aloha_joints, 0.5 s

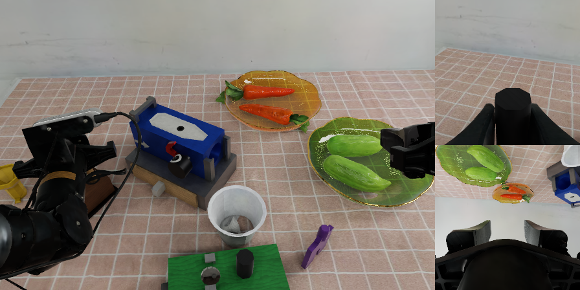R joints 32 52 -46 -34 37 42, 277 -205 270, 84 13 -53, -15 99 0, 51. L joints -22 92 -31 -48 -57 22, 401 277 169, 95 27 -16, 28 -96 0, 20. Camera 13 19 529, 70 1 -71, -1 -100 -3
[-0.384, 1.607, -0.539, -0.836, -0.991, 0.375, 0.19, 0.558, 0.906, -0.809, -0.587, 0.650, 0.727, 0.50]

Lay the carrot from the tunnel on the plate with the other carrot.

[-0.375, 1.610, -0.579, -0.900, -0.975, 0.428, 0.00, 0.558, 0.906, -0.809, -0.587, 0.650, 0.727, 0.51]
